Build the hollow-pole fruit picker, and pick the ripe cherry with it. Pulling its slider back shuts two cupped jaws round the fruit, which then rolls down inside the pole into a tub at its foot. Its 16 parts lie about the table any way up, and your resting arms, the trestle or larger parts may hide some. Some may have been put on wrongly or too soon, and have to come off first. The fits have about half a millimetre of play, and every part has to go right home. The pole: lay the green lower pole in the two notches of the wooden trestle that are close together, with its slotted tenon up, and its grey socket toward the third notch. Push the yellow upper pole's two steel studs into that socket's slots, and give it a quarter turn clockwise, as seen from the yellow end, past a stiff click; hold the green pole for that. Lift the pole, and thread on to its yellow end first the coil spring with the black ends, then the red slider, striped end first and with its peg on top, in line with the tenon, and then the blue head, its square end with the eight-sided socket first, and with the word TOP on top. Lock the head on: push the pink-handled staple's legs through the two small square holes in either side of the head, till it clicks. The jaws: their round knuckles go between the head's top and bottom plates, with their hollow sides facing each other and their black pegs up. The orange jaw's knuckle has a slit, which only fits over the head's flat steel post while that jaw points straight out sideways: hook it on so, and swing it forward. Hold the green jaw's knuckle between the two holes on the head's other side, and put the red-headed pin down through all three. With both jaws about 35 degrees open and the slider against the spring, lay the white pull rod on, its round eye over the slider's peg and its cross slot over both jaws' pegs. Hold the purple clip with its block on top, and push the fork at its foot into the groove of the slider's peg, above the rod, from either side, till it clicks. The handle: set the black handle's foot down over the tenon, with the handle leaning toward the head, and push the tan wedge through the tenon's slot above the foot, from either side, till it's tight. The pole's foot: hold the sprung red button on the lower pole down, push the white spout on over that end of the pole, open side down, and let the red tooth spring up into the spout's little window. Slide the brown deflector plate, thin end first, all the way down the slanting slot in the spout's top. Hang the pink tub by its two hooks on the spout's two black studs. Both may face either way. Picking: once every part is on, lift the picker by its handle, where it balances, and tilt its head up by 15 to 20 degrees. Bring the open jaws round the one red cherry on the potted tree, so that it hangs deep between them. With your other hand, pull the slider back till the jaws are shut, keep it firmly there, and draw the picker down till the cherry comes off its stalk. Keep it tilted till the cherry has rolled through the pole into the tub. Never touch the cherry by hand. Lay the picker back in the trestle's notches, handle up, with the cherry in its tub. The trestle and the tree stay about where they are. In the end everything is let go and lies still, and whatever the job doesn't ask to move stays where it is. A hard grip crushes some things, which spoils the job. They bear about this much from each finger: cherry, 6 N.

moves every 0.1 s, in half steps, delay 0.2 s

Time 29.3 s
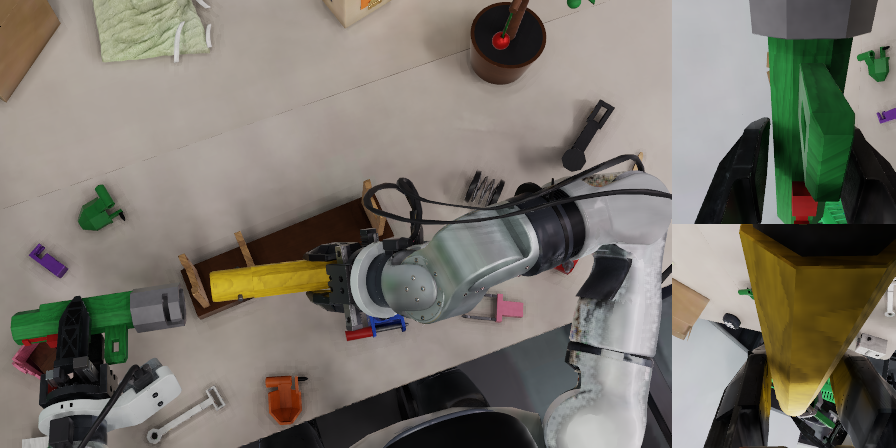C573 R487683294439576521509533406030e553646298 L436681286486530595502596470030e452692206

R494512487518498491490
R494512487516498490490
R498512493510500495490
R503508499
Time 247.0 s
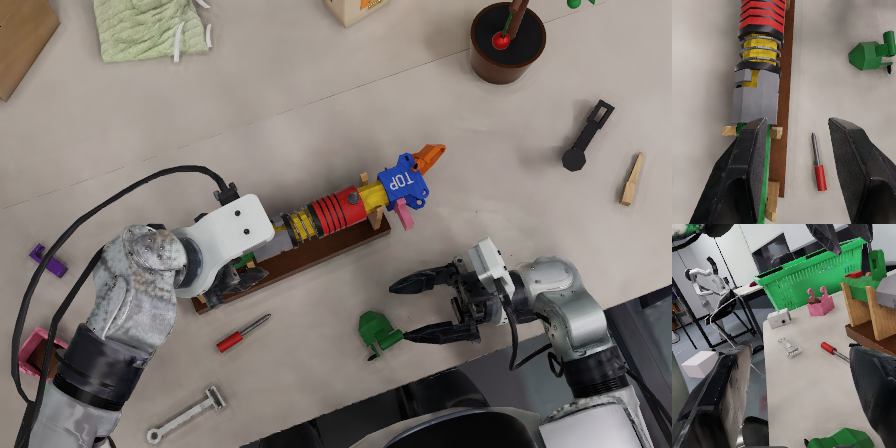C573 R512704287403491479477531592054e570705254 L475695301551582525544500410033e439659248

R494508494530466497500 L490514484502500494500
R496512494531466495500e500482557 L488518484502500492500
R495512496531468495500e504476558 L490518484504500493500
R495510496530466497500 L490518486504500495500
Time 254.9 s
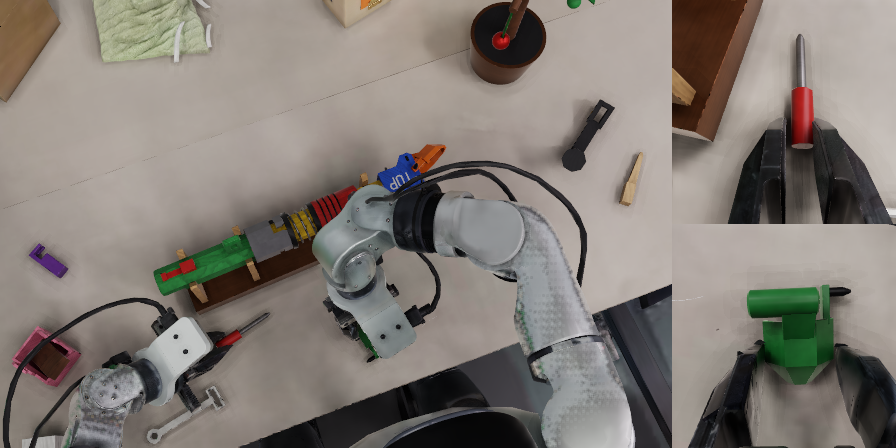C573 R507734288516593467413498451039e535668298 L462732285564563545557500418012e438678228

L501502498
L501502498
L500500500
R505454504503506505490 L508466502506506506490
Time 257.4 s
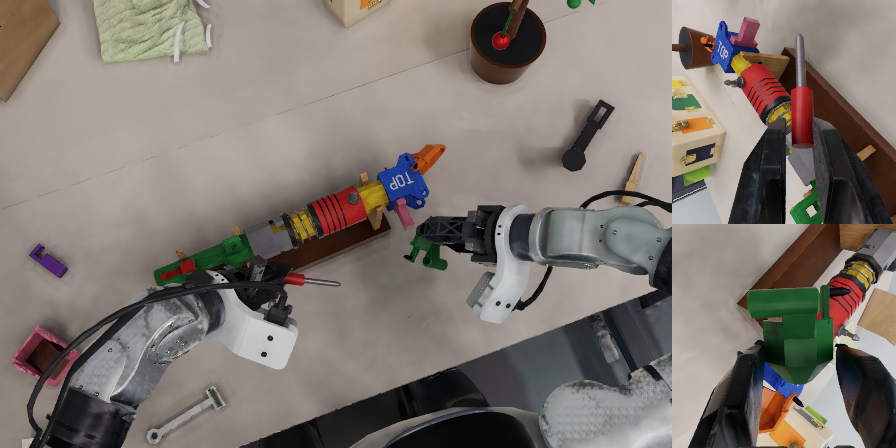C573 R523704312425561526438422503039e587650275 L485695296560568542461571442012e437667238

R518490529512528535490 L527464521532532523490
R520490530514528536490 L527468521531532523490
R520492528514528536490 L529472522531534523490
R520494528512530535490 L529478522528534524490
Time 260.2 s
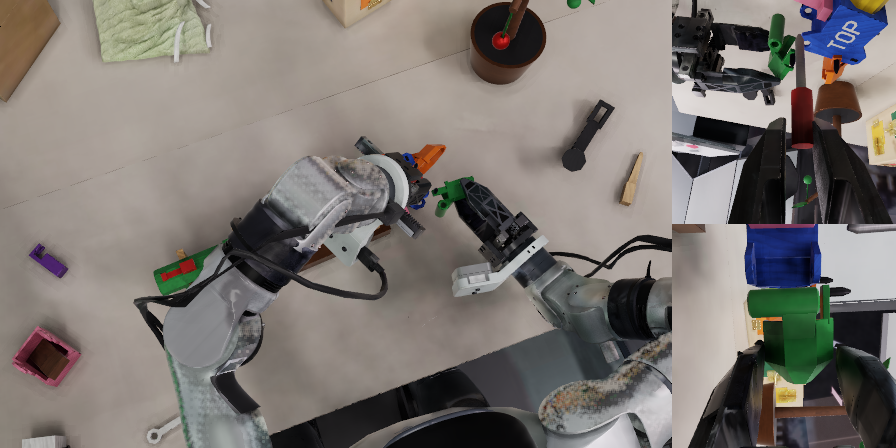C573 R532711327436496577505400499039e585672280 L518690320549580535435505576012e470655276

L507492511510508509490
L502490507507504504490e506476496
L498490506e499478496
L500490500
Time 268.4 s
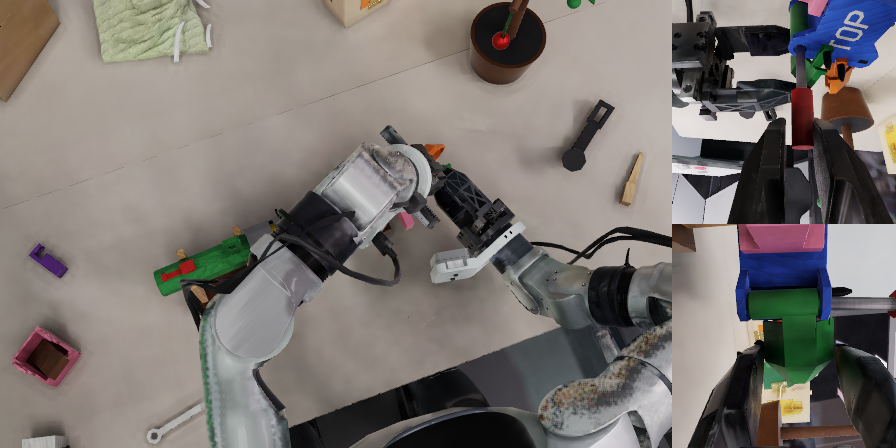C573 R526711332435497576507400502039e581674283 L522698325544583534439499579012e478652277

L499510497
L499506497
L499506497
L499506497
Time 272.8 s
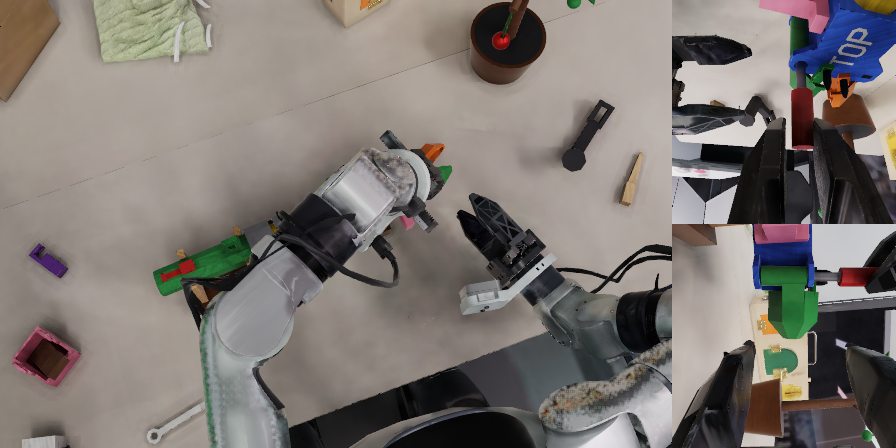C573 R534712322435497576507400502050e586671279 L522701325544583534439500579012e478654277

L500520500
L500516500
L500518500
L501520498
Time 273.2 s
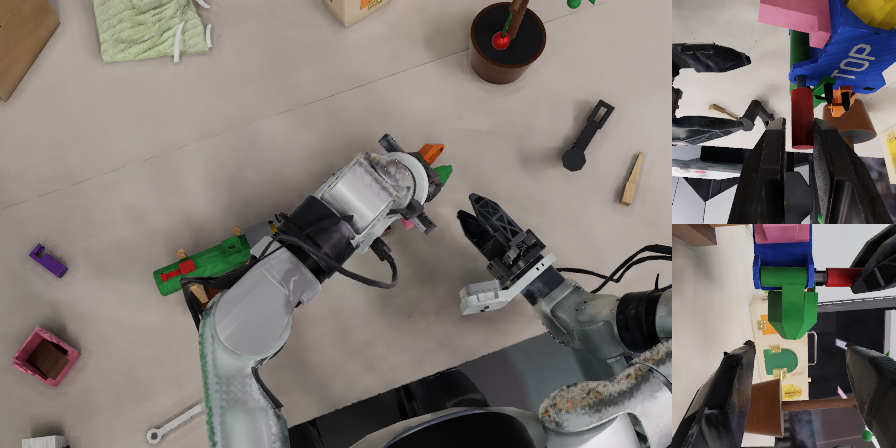C573 R534712322435497576508400502050e586671279 L522703325544583534439500579012e478656278

L501518498e496500499
L499514497e498498499
L499510496
L499508497
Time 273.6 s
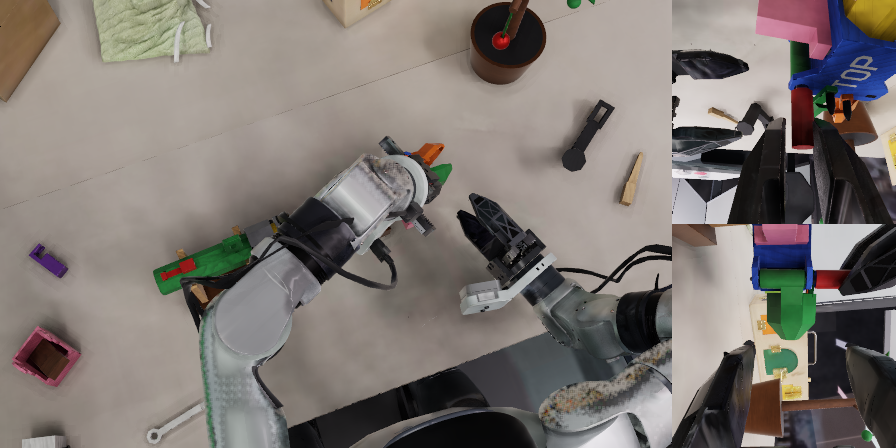C573 R534712322435497576508400502050e586671279 L522705325544583535440498580012e478656278

L499506497
L499506497
L499506497
L499504497
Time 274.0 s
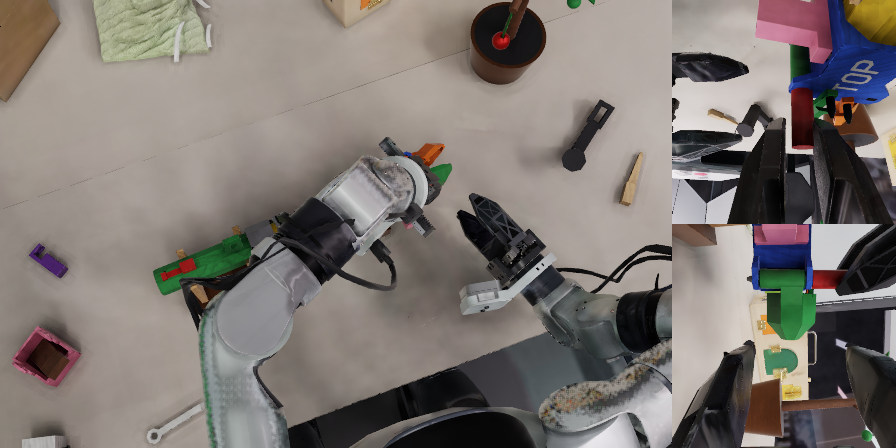C573 R534712322435497576508400502050e586671279 L522705325544583535440498580012e478656278

L499504497
L499504497
L499504497
L499504497
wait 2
L500502500500500500514
L500502500500500500509
L503496503
L505492504
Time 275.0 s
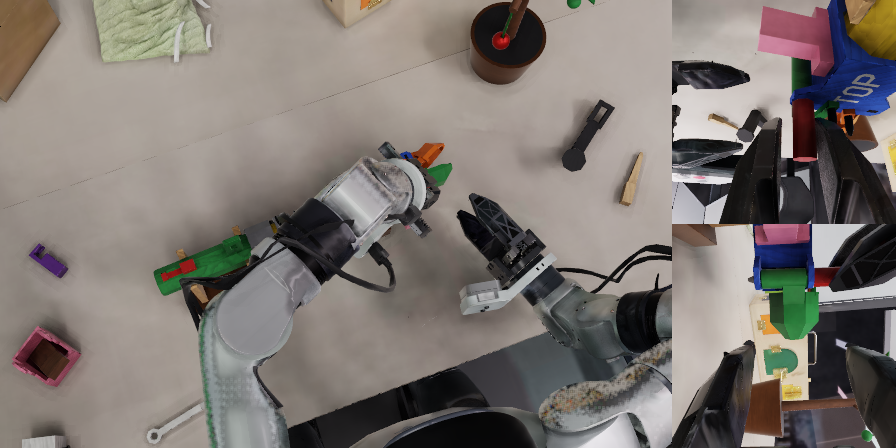C573 R534712322435497576507400502050e586671279 L521707324543584533440499580022e478656278

L503492503
L501494503
L493472496
L483450488
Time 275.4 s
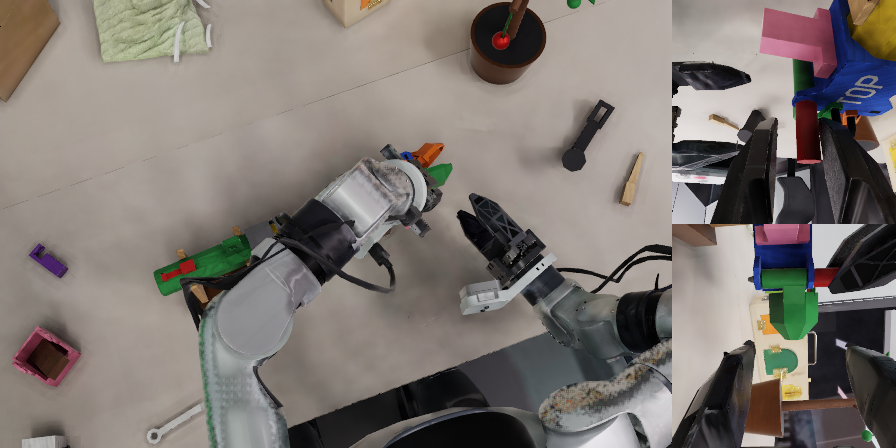C573 R534712322435497576507400502050e586671279 L522706324543584534440499580021e477655277

L478440478
L480442472
L488466479
L495486488
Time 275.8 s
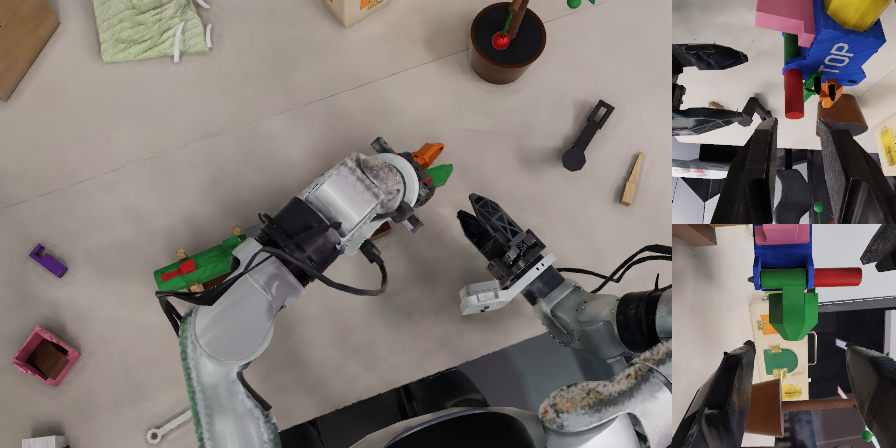C573 R534712322435497576507400502050e586671279 L518697322543583535439498579021e474651276

L502500494
hold
hold
hold
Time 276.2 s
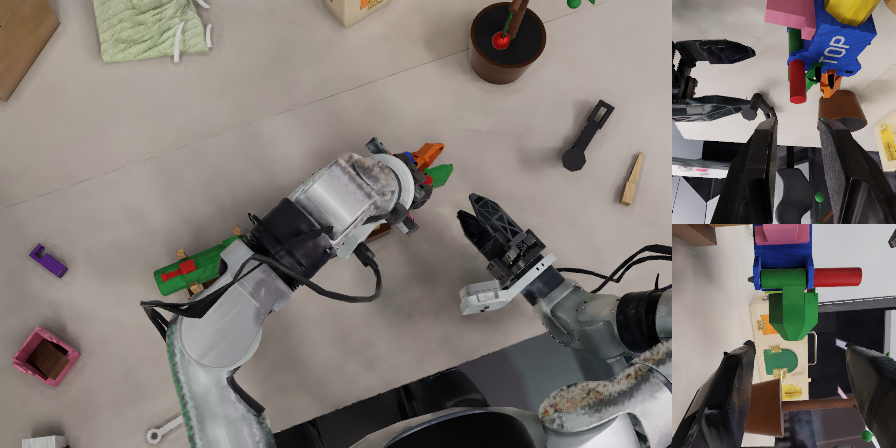C573 R534712322435497576507400502050e586671279 L517695321543583534440498580021e471650275

L485506487492488493507
L471512474485474487507
L464518461478466482505
L467516458476466482500
L470514457476466482500
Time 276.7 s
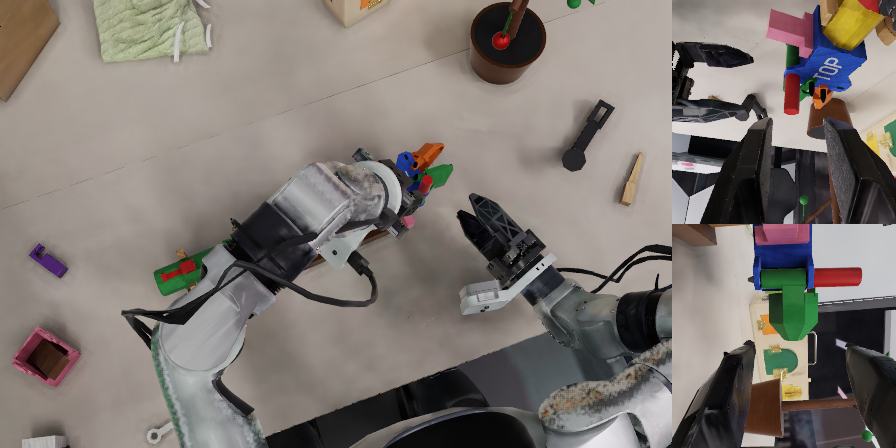C573 R534712322435497576507400502050e586671279 L512697318543583535429507570028e466652274

L470514457476466482500
L472514457477466480500
L473514460477466480500
L473514460477466480500
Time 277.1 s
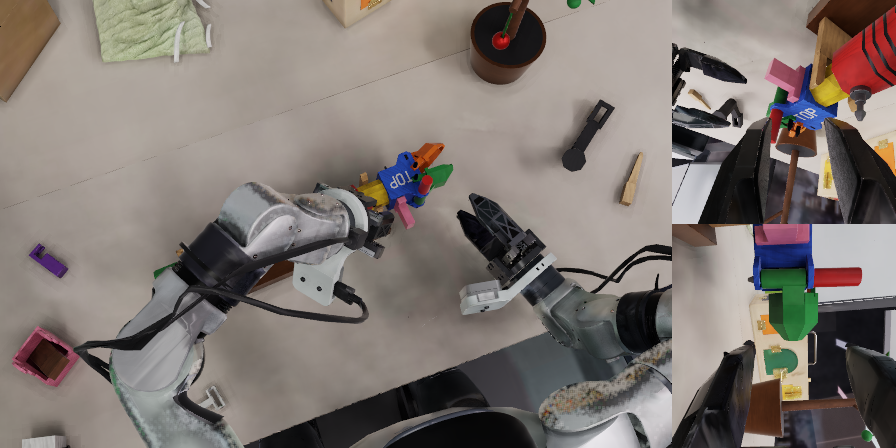C573 R534712322435497576507400502050e586671279 L505700311543584534416522550028e456656269

L471514459477466480500
L469516458477466480500
L471518459477466480500
L471516459477466480500
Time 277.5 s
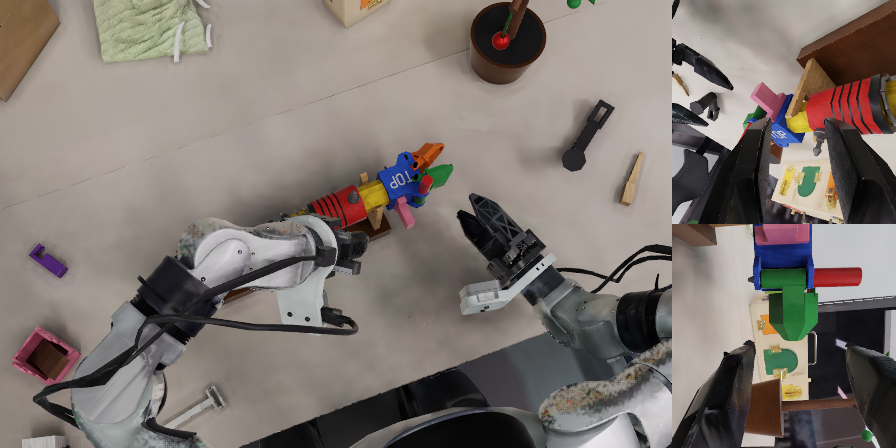C573 R534712322435497576507400502050e586671279 L498702305544583533411537527028e448659262

L471516459477464480500
L471516461475464479500
L471518461475466479500
L469518460475466479500
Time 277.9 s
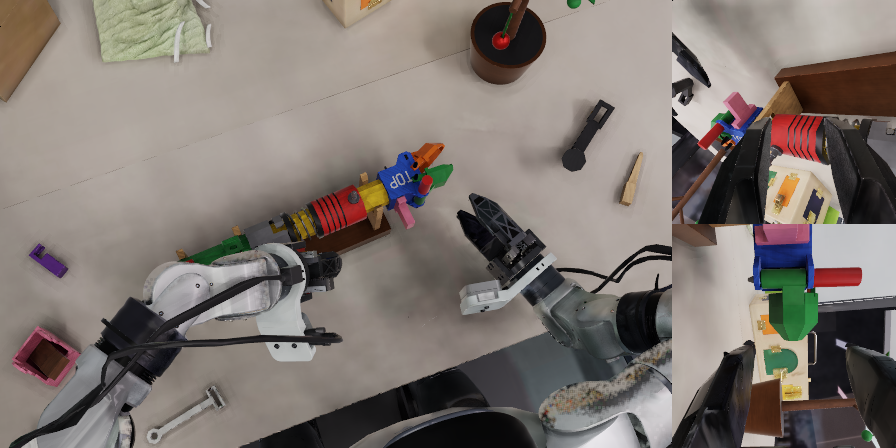C573 R534712322435497576507400502050e586671279 L491705299545583533412548500028e442661253

L469518460477464480500
L471518459477464480500
L471518461477464480500
L471518461475464479500
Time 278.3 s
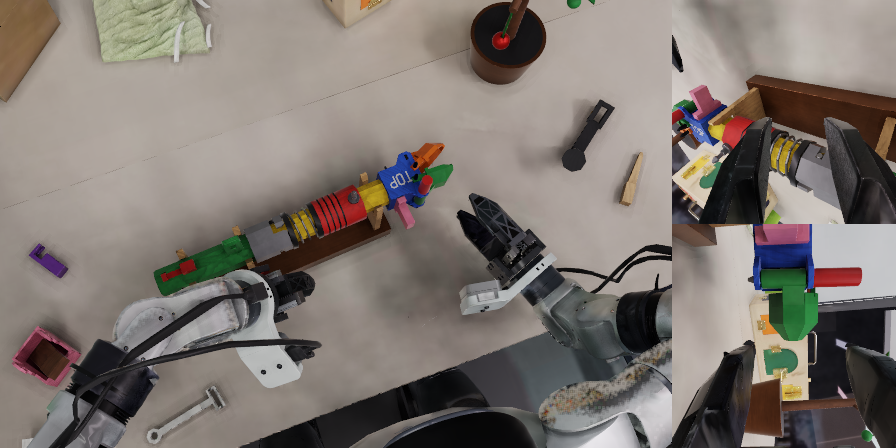C573 R534712322435497576507400502050e586671279 L484708292546582532420555474028e438661244

L469518460475464479500
L469518460475464479500
L469520460476464477500
L469520460476464477500
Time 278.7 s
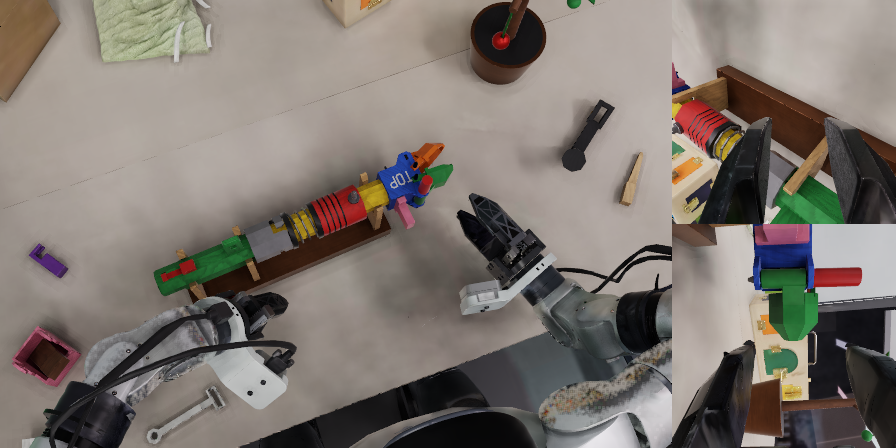C573 R534712322435497576507400502050e586671279 L477710286547582532435557450028e437660235

L467520460475464479500
L465520459475464479500
L465520459475462479500
L464520461475462479500
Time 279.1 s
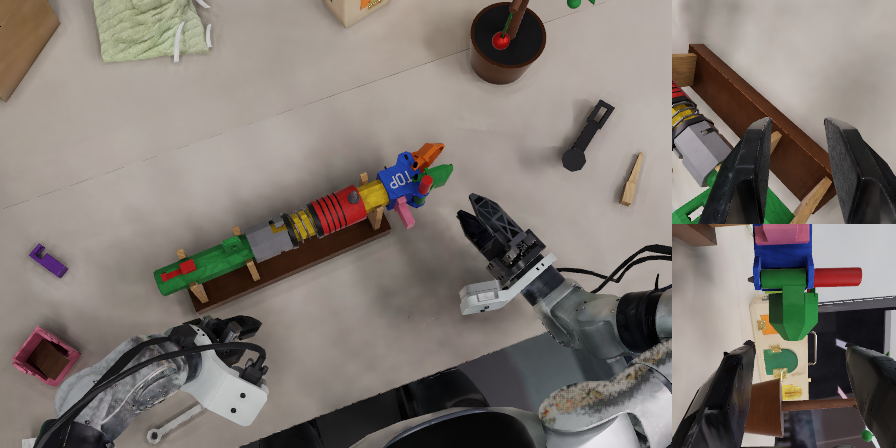C573 R534712322435497576507400502050e586671279 L471713280549581532454555430028e437658229

L464520461475462479500
L462522460475460479500
L461520458475460479500
L461520458475460479500
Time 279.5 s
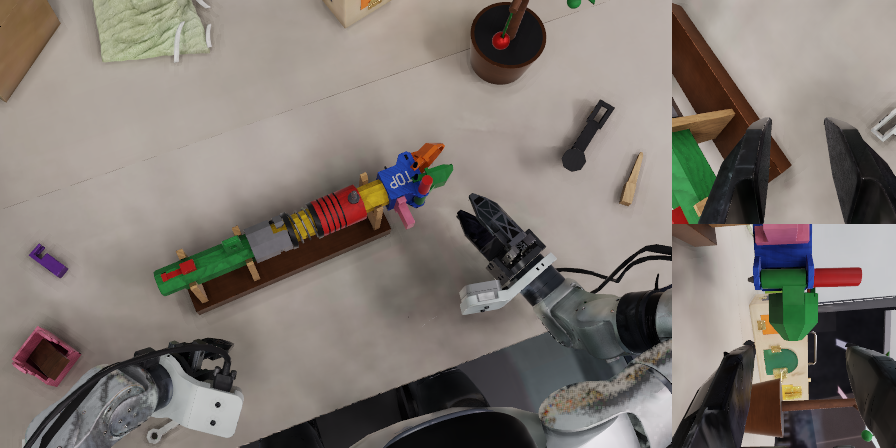C573 R534712322435497576507400502050e586671279 L464716275550580532477548415028e438656224

L460520460475460479500
L461522458475460479500
L459522457475460479500
L457522457475460479500
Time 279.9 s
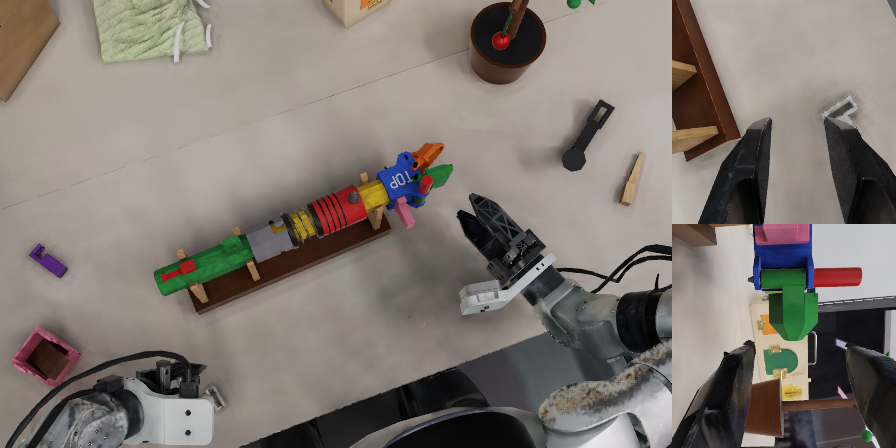C573 R534712322435497576507400502050e586671279 L457719269551579533502538407028e438656222

L457520457475458481500
L460520460476462482500
L467518464480466485500
L471516467483472488500
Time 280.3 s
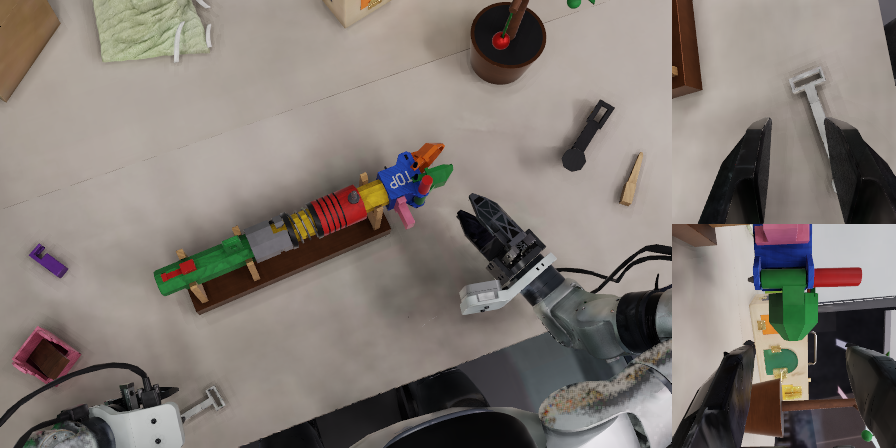C573 R534712322435497576507400502050e586671279 L450722263552578534527523407028e438656221

L483512475488482492500
L484510478488484492500
L487510477488486492500
L485512476488484492500
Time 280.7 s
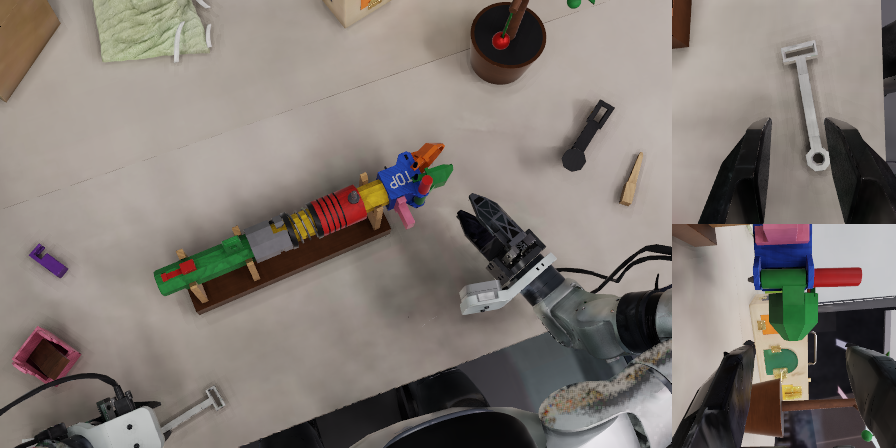C573 R534712322435497576507400502050e586671279 L446723261552577536538516409028e438657221

L485512476489486494500
L487512477489486494500
L485512474487486494500
L488510477489488494500
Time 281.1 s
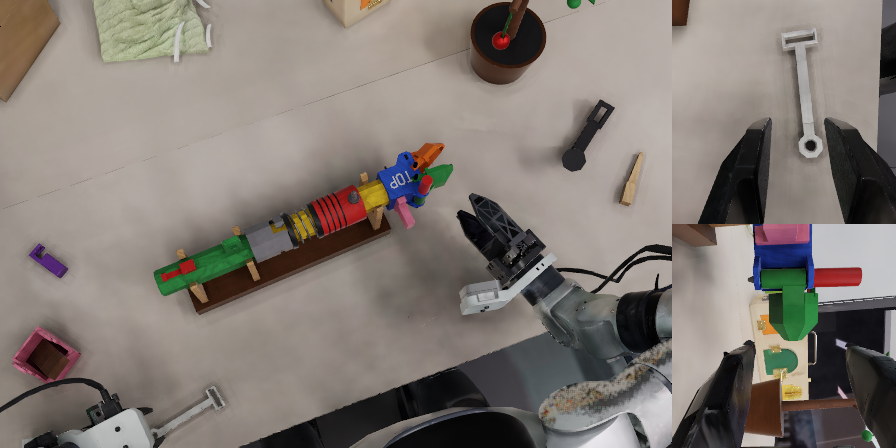C573 R534712322435497576507400502050e586671279 L444724259552577536545511411028e438658221

L494508481492490498500
L497508484494494498500
L499508483494496498500
L497508484494496500500
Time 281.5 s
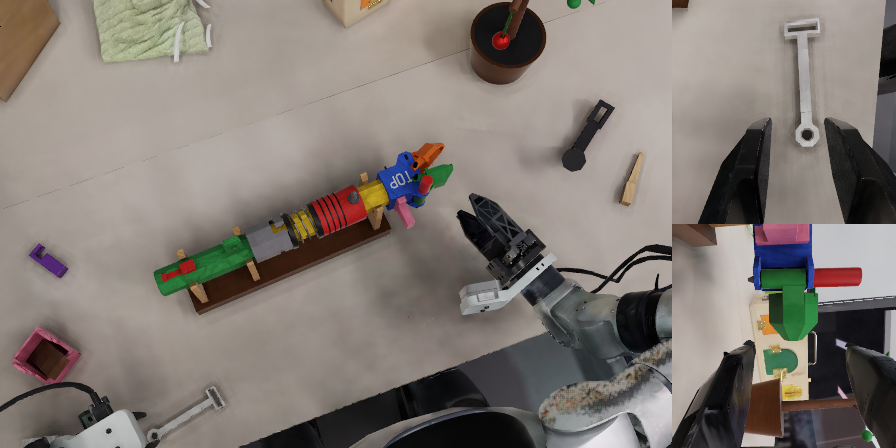C573 R534712322435497576507400502050e586671279 L443724259552577537549509413028e438659221

L499506485494498498500
L497504489
L497504491
L499502496
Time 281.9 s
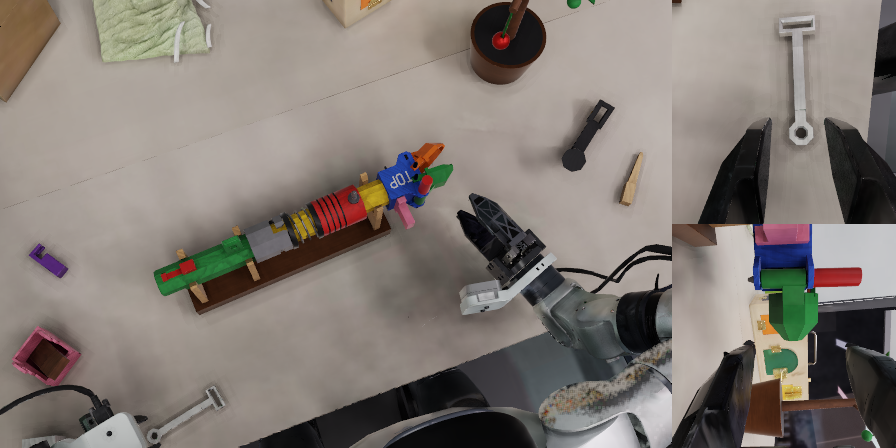C573 R534712322435497576507400502050e586671279 L442725257552577536550507414028e438659221

hold
hold
hold
L503506503499498497500
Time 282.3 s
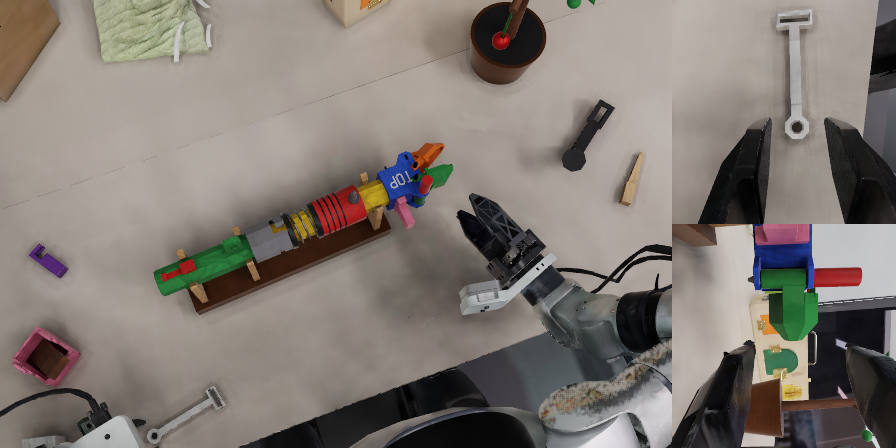C573 R534712322435497576507400502050e586671279 L442725257552577536550506414028e438659221

L504510506496498494500
L504514506494498494500
L503514505494498494500
L502514507496498494500
L501510504
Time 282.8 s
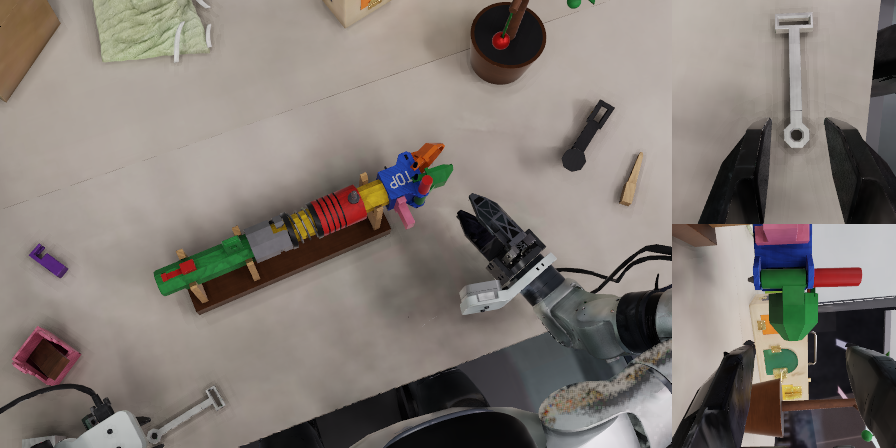C573 R534712322435497576507400502050e586671279 L444727258555576534550502414028e437661223

L503510503
L505510504
L509514505
L511514504
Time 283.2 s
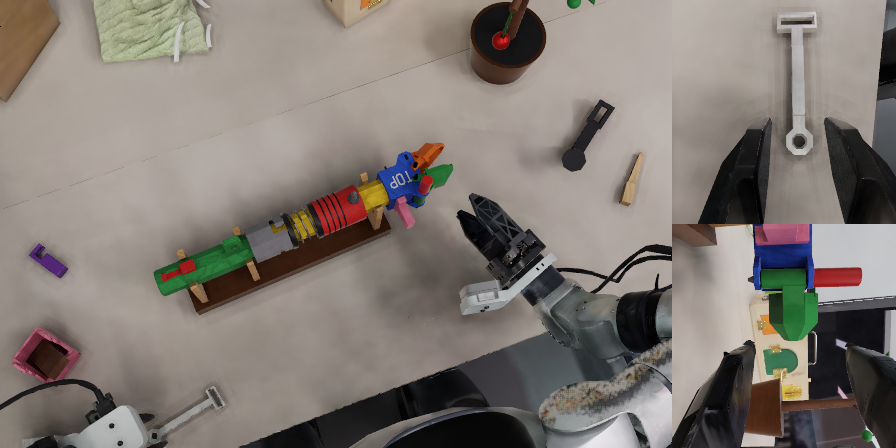C573 R534712322435497576507400502050e586671279 L444729259556575534551500414028e437663224

L511514504
L511514504
L511516504
L511514504
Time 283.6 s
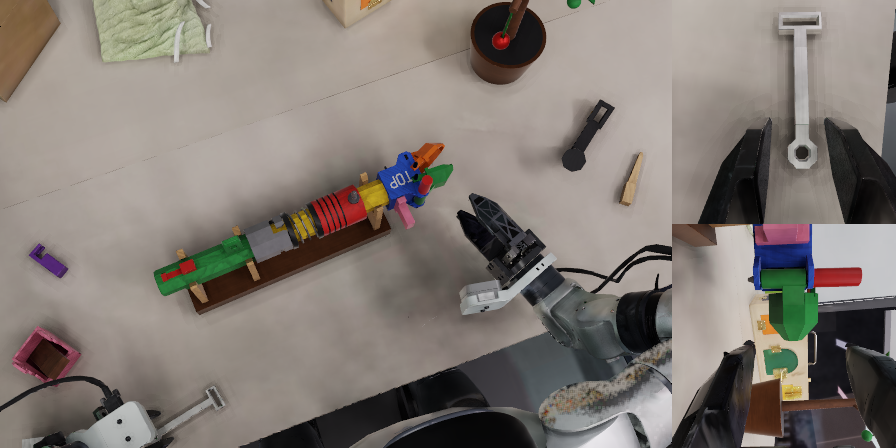C573 R534712322435497576507400502050e586671279 L446731260556575534551500414028e437664224

L508512501
L506508500
L504504499
L503504497
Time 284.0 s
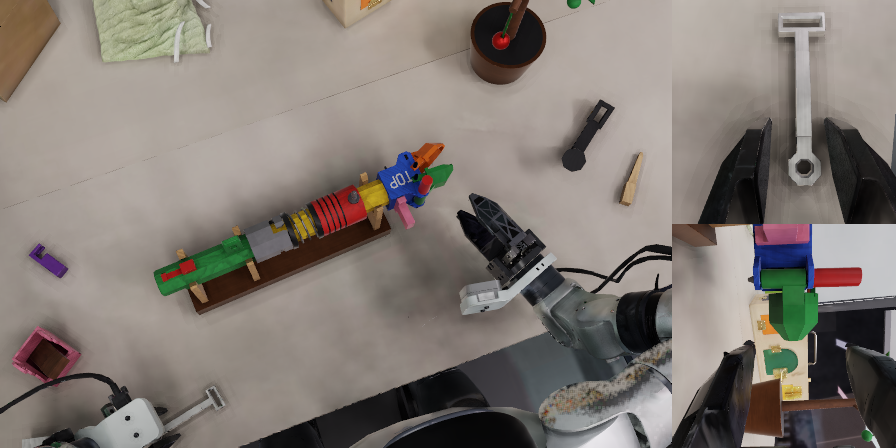C573 R534712322435497576507400502050e586671279 L447733261556575534552501414028e437665225

L500500500
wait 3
L500500500500500500472
L500502500502500501472
L501500498500500500485
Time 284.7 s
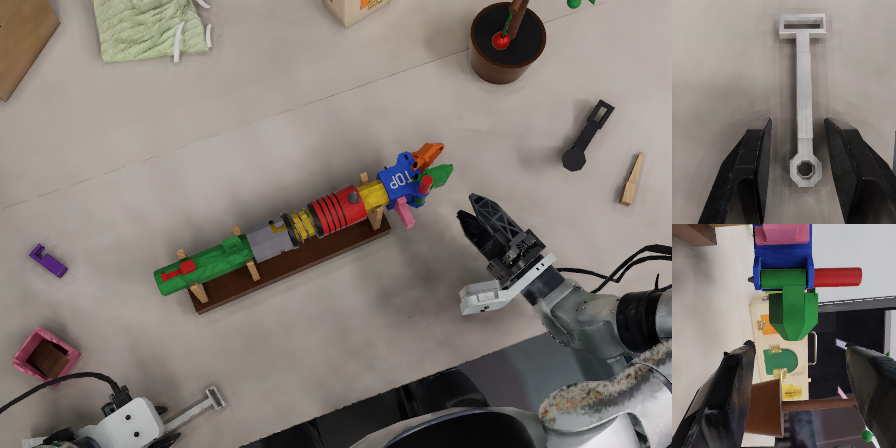C573 R534712322435497576507400502050e586671279 L447733261556575534551501414016e437665225

L501500498500500500494
L501500498500500500494
L500500500500500500494
hold
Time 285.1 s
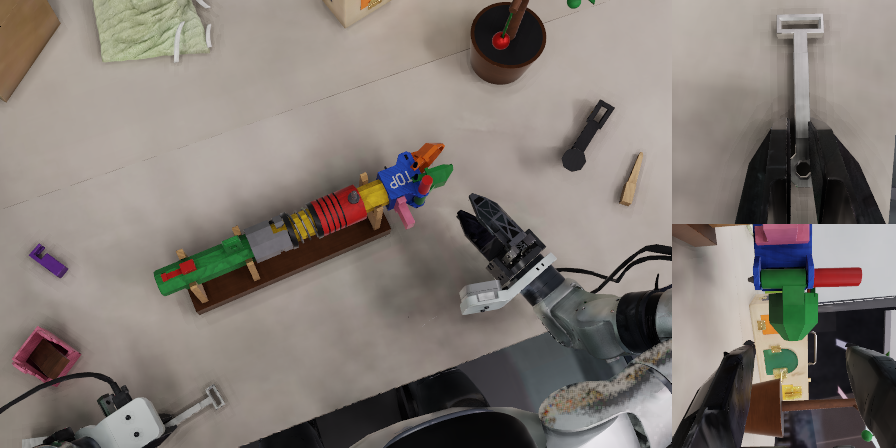C573 R534712322435497576507400502050e586671279 L447732261556575534551501414008e437663224

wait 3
L511462512499502502494
L522424524499504504494
L549408550498512506494
L570420563494516506494
L580432572491518508494
L577436573492516512494
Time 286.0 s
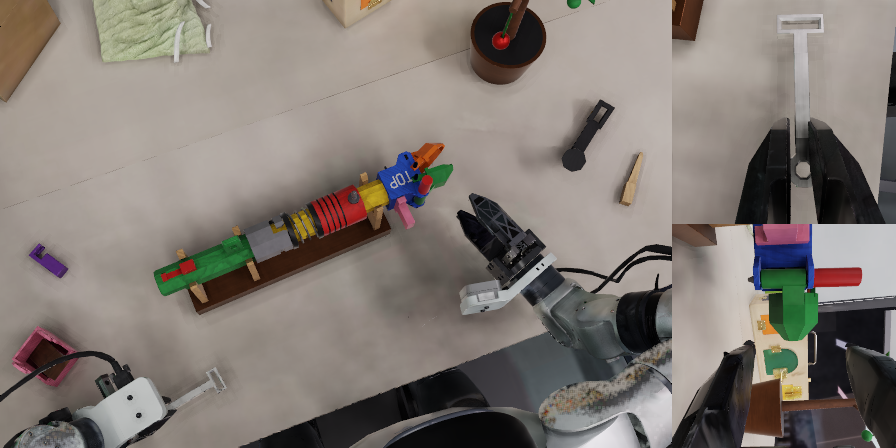C573 R534712322435497576507400502050e586671279 L452719268554578531548502412008e438656223

L566448568494512511494
L560456562497508510494
L555460558498506508494
L554460560499504508494
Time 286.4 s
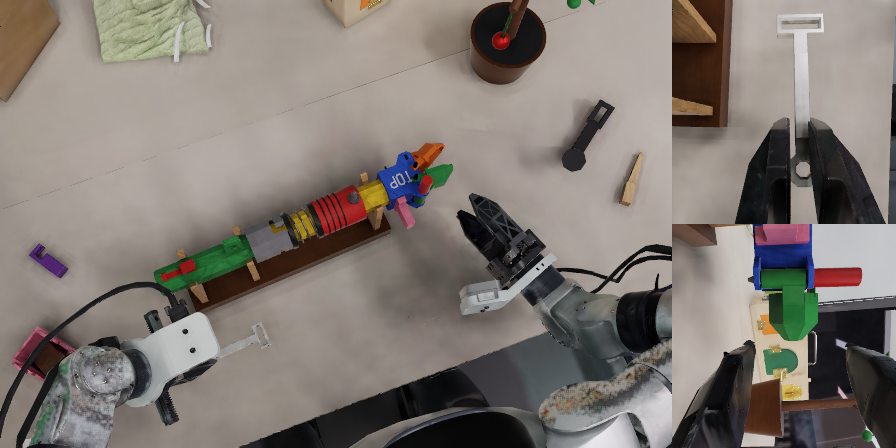C573 R534712322435497576507400502050e586671279 L464710280551583523540501408008e438655228

L552462559501502509494
L552462561501502509494
L554462562501502509494
L552460565502500507494e523502579
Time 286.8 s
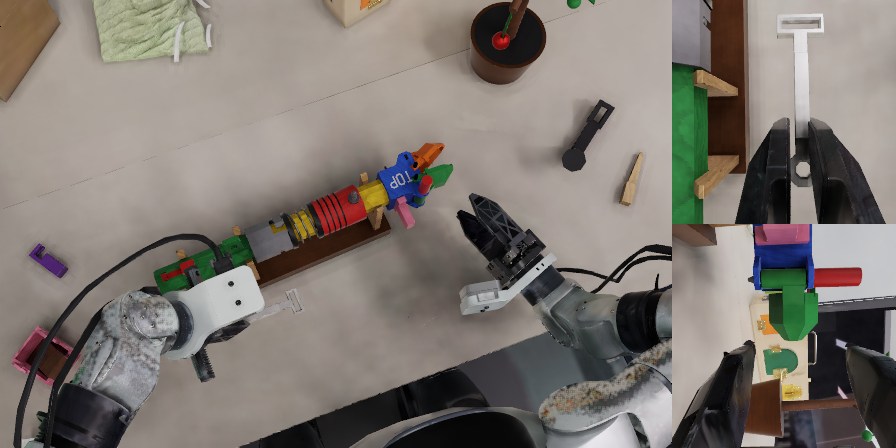C573 R534712322435497576507400502050e586671279 L474705289547586519536500407008e438656240

L548460566504496506494e528500576
L549458569504496506494
L549458570504496506494
L551460571505496504494
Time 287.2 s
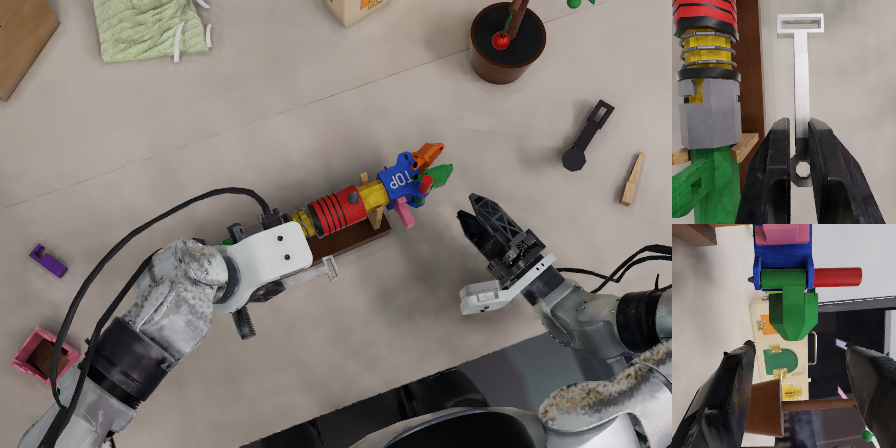C573 R534712322435497576507400502050e586671279 L484701299543589516535500406008e443655254

L551466571503494503494
L553470570503494503494
L547474568503494503494
L530476552506494502494
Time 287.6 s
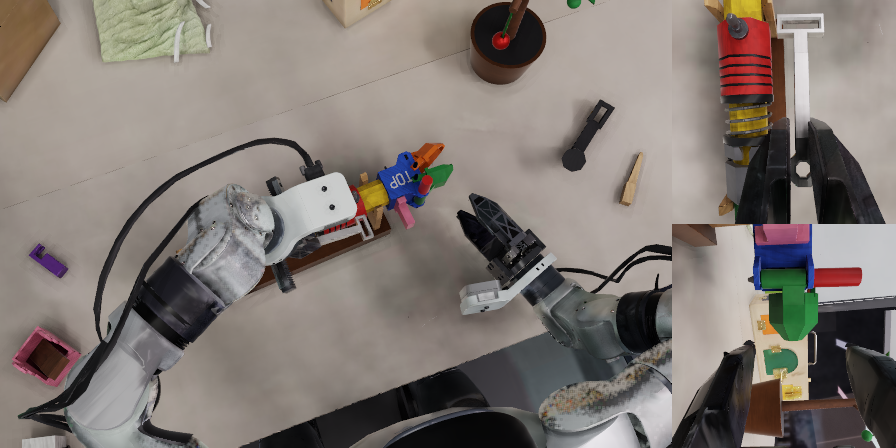C573 R534712322435497576507400502050e586671279 L494698310540590515536500407008e452654266

L524478543506494500494
L525480540506498500494
L530480537
L524480537506498500494
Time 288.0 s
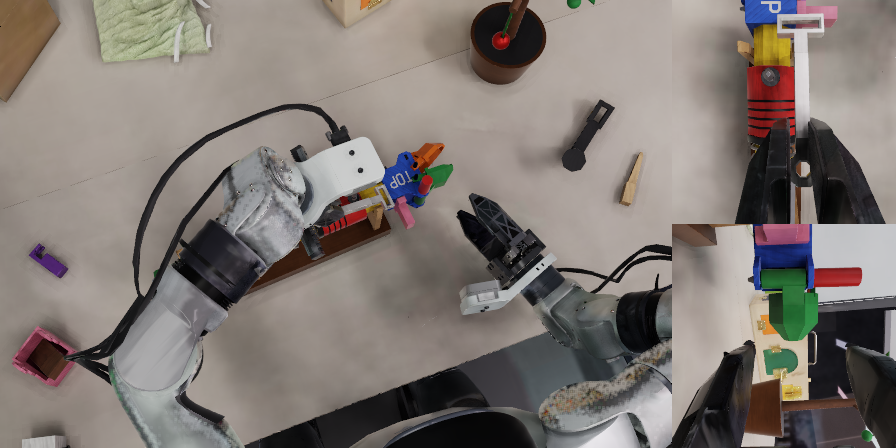C573 R534712322435497576507400502050e586671279 L499697317538591515539499408008e461653272

L520480530
L517480526
L515480524506502500494
L516480522506502502494
